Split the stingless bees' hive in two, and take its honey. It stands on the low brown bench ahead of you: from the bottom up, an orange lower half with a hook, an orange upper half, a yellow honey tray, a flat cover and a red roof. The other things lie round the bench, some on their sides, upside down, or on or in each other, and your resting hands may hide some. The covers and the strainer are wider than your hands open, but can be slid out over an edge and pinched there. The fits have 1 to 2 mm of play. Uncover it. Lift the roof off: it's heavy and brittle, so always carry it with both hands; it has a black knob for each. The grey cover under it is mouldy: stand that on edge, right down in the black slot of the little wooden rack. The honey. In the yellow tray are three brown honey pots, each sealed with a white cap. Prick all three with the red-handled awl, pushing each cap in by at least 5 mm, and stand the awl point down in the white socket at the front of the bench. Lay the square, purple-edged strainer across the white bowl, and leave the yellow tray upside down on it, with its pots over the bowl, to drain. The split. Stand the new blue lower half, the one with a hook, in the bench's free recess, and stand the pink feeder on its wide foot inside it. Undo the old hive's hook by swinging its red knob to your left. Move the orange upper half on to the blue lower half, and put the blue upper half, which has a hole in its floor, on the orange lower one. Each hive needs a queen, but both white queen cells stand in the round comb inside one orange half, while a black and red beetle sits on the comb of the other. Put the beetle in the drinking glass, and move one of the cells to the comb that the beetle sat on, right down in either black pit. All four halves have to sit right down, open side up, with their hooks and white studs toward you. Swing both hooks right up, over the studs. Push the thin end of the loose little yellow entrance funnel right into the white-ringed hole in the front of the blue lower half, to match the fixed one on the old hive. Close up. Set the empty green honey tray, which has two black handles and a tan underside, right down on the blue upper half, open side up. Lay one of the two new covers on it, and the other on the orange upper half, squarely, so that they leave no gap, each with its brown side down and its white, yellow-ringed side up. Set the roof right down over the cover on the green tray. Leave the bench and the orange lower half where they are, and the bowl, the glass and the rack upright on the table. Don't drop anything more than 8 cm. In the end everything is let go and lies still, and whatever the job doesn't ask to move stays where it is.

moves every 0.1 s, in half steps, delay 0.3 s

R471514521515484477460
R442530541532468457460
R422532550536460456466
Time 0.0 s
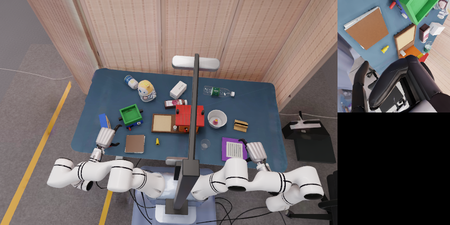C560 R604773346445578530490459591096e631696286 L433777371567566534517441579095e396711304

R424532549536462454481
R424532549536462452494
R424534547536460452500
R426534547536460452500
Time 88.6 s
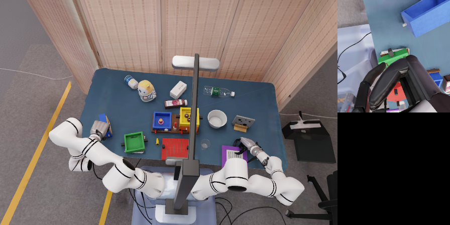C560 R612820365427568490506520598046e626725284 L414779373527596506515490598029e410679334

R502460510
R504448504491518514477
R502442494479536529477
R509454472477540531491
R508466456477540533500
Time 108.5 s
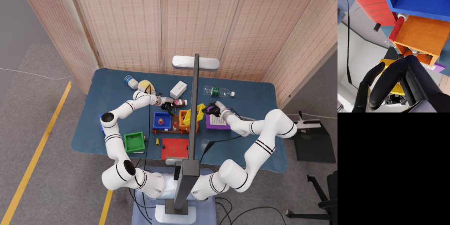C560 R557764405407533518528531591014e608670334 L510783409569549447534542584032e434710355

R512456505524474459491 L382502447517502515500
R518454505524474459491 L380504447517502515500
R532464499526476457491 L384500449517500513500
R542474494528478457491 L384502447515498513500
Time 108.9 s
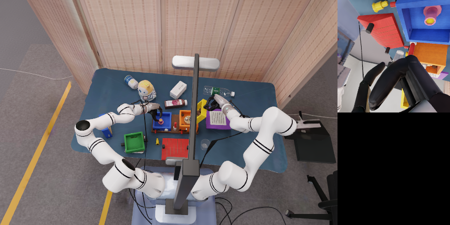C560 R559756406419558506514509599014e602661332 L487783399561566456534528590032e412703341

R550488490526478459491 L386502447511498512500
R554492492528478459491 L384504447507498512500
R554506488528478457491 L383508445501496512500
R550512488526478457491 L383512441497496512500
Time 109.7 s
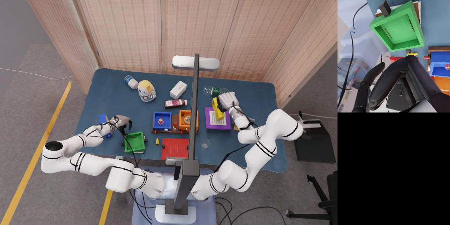C560 R577751403468593517473474593014e605662329 L441785378548581465530522593032e399683311

R498554500526478459491
R498556498526478461491
R496556496526478461491
R496558494526480459491
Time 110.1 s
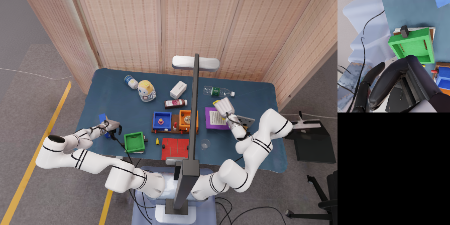C560 R579762403496594533448470580014e608680339 L429786372545581463527528592032e402674313

R492558494526482459491
R492562490526484459491
R489564486526488457491
R487564485526492455491
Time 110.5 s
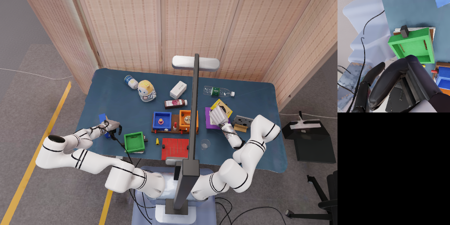C560 R579774403519583552428476565014e607701344 L429786372545581463527528592032e402674313

R485564483524494457491
R487564481520498457491
R491552488511500475491
R498542496
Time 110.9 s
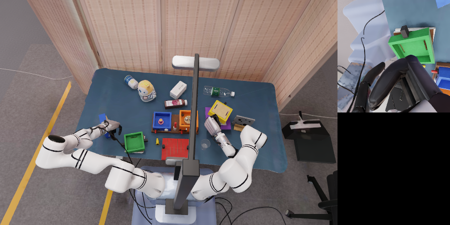C560 R577787401539561569417491555014e603722343 L429786372545581462527528592032e402674313

R504520500
R502508498
hold
hold
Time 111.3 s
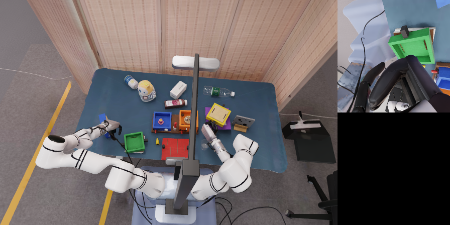C560 R575796399547549573416500554014e598735338 L429786372545581462527528592032e402674313

R502506500498500502491
R502510502
R502510502496500500491
R502510500
R502510500
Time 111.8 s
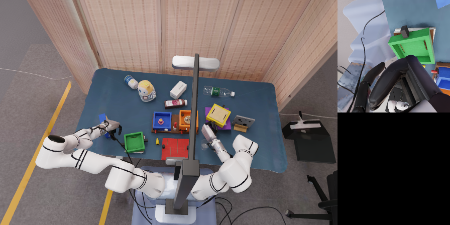C560 R576798399547550573416500554014e598735338 L429786372545581462527528592032e402674313

R502510500
R500506500500500500531
R500502500500500500531
R502502500500500502517
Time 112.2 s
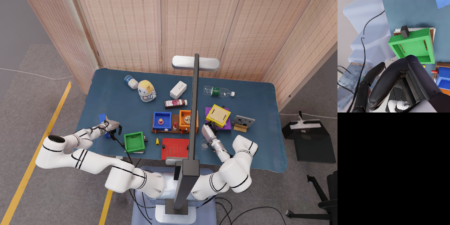C560 R576800399547551572416500554014e598736338 L429786372545581462527528592032e402674313

R502502500500500500505
hold
hold
hold
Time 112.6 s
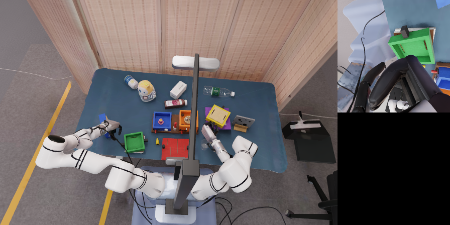C560 R576800399547551572416500554032e598736337 L429786372545581462527528592032e402674313

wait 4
R485484479
R472470457
R471462481487514527492
R479460513476528549492
R476466537476532553500
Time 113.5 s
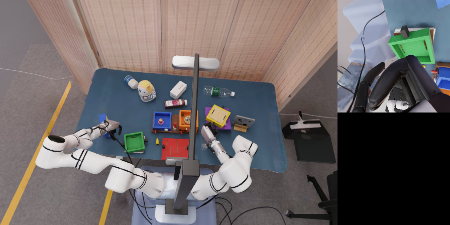C560 R574798396547551572416501554033e598735338 L429786372545581462527528592032e402674313

R470484543472532553500
R468490545472532555500
R468490545472532555500
R466494544470530553500
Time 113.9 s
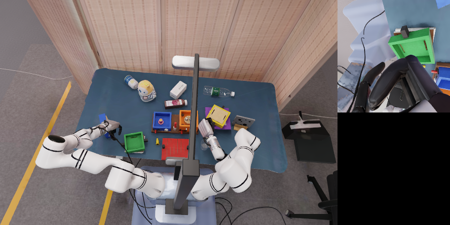C560 R568792398538576553430485570032e599727343 L429786372545581462527528592032e402674313

R464494544472530553500
R466496544472532555500
R466498544470532555500
R466496544470532553500
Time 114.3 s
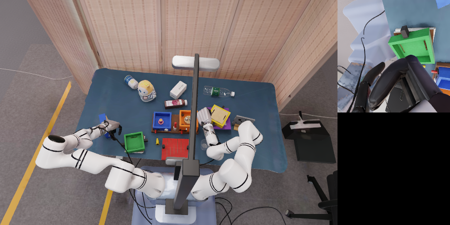C560 R561791407511595529456479587032e599719346 L429786372545581462527528592032e402674313

R464498544470530555500
R464498544472530555500e502488502
R466496542472530553500
R469510523483518533500
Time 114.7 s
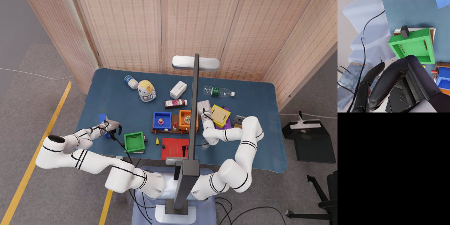C560 R553791416476597510486487598032e599713348 L429786372545581462527528592032e402674313

R476522507496504510500
R482520497
R496504500
R502498502
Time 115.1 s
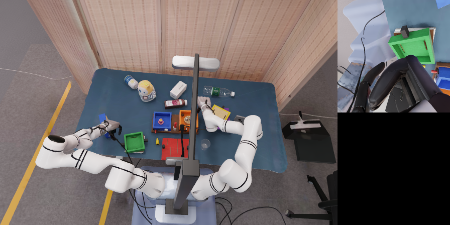C560 R548793423451587502504500600032e599712349 L429786372545581462527528592032e402674313

hold
hold
hold
R494510500
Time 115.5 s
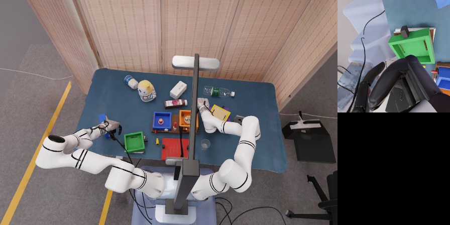C560 R546794423450587502503500600032e597714349 L429786372545581462527528592032e402674313

R488518501
R486520499
R492510500
R494508500
R494508500
R492510500
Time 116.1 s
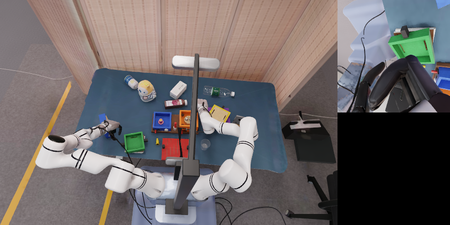C560 R544797422450587502503500600032e596716349 L429786372545581462527528592032e402674313

R492510500
R492510500
R492510500
R496506500
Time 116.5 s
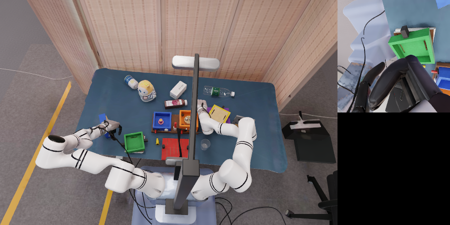C560 R543799423450587502504500600032e595718349 L429786372545581462527528592032e402674313

R496502500500498500471
R498500500500500500471
R500500500500500500495
R500500500500500500495
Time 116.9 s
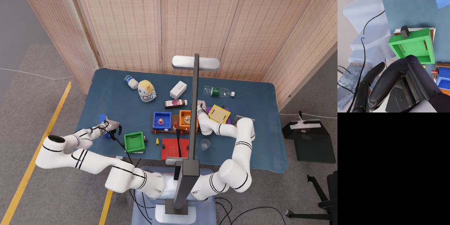C560 R542801423450587502503500600021e593719349 L429786372545581462527528592032e402674313

R498500500500500500495
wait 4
R500482500
R500464500
R498438502
R496424502
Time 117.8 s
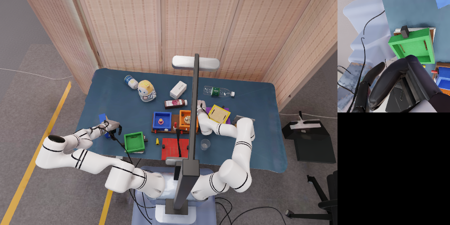C560 R542800422450587502503500600010e594718350 L429786372545581462527528592032e402674313

R480422507
R466428506
R434444505
R414456506
